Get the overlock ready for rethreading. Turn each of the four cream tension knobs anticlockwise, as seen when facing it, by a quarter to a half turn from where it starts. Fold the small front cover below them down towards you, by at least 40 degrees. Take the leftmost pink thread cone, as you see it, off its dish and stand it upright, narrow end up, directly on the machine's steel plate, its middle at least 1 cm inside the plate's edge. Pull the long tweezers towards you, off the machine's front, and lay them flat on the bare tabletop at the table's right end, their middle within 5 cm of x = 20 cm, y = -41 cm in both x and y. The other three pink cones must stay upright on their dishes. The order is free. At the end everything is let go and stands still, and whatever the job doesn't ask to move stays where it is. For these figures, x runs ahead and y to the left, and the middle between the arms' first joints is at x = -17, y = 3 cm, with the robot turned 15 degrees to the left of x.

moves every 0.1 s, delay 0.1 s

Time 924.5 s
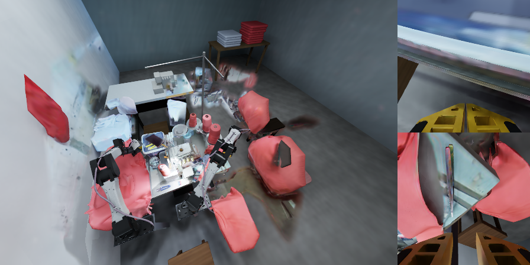C553 R556717355491596473587495452019 L374729380548564559563522425000

L484449474505503501511
L490439474506503499520
L493436474507502498515
L502439472506499492537
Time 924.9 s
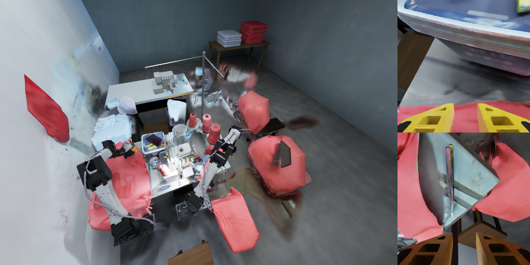C553 R556717355491596473587495452019 L368717371548564560563522426022

L510443470505497488530
L517444469504494483540
L521443468503493480530
L515458480503494484516
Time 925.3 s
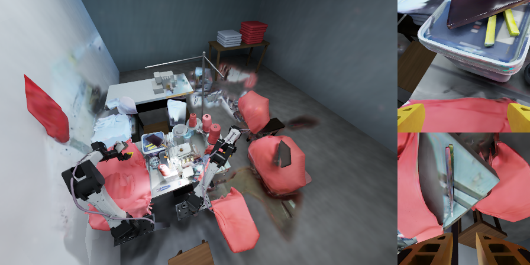C553 R556717355491596473587495452019 L369700360551558564569518429075

L509474491503497490500
L506490497501499493500
L505497497500500495500
L504496498500500496500
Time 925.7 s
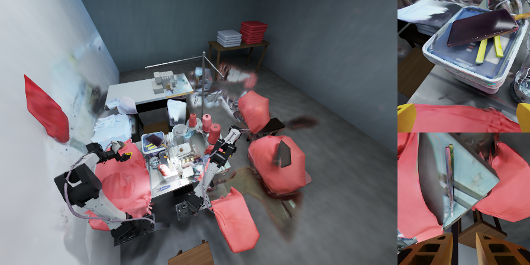C553 R556717355491596473587495452019 L371693357552552567573513433084

L503496498501500496500
L503497498
L501497499
L500496500
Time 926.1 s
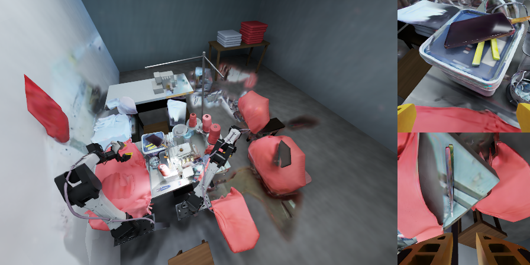C553 R556717355491596473587495452019 L372693357554551567573510433084

L499496501
L499497501
L499498501
hold
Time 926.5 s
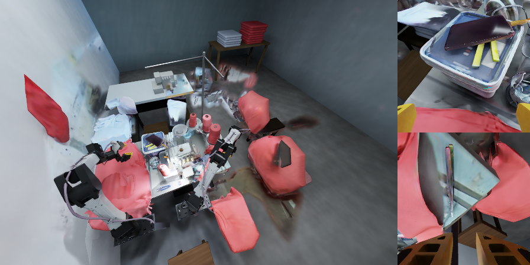C553 R556717355491596473587495452019 L372692357555550567573511433084

hold
hold
hold
hold
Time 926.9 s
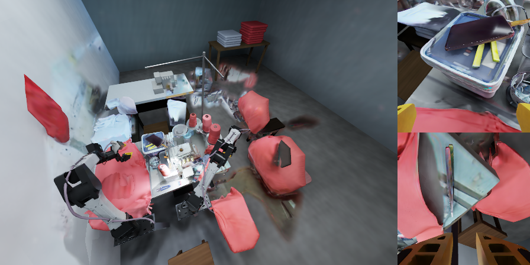C553 R556717355491596473587495452019 L372692357555550567573511433084

hold
hold
hold
hold
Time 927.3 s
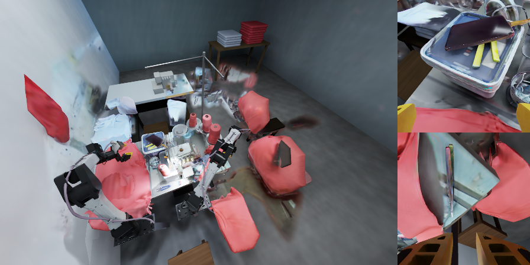C553 R556717355491596473587495452019 L372692357555550567573511433084

hold
hold
hold
hold
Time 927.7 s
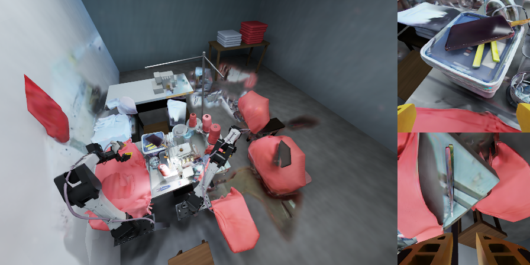C553 R556717355491596473587495452019 L372692357555550567573511433084

done
